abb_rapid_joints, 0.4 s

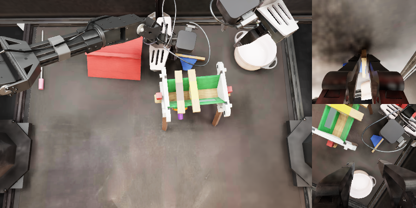R joints -47 2 -4 18 86 -80, 244 -157 257, -17 30 -94, 85 53 2, 38. L joints 34 41 -16 -21 40 62, 308 -54 19, 5 -52 -85, 97 -17 16, 7. Camera 4 -1 705, 20 1 -98, -1 -100 -1
T_ROB_R: MoveAbsJ [-46.9,2.1,-4.2,18.2,85.9,-79.6], vmax, fine, tool0;
T_ROB_R: g_MoveTo 37.8;
T_ROB_L: MoveAbsJ [34.3,41.5,-15.6,-21.4,39.7,62.2], vmax, fine, tool0;
T_ROB_L: g_MoveTo 7.1;

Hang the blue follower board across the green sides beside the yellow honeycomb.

T_ROB_R: MoveAbsJ [-45.5,0.1,-3.5,19.0,86.2,-63.6], vmax, fine, tool0;
T_ROB_R: g_MoveTo 37.4;
T_ROB_L: MoveAbsJ [34.5,37.9,-16.0,-19.5,43.4,60.1], vmax, fine, tool0;
T_ROB_L: g_MoveTo 0.0;
